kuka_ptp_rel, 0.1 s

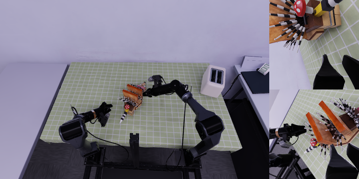R joints 22 92 -75 49 52 -28, 326 -20 221, 21 72 -67, 53 -65 -54, 26. L joints 25 84 -21 90 -57 53, 283 226 99, 61 -62 -50, -35 35 -87, 31. Camera -195 18 1016, 57 4 -82, 3 -100 -2

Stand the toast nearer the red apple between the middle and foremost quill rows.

R: PTP_REL {A1 -0.43, A2 -0.65, A3 1.89, A4 1.62, A5 -0.05, A6 2.02}
R: GRIP(27.0)
L: GRIP(31.6)
